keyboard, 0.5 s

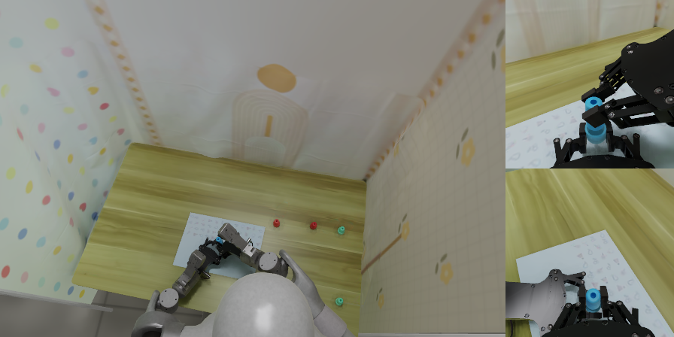R -92 1210 290, -69 57 45, 55 0 84, 17. L -96 1258 289, 57 25 79, 81 0 -58, 23. Camera 1300, 2 91 42, 100 -2 0

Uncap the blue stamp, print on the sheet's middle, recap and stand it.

R> a1 f35 x17 L> a33 r1 s46 x23
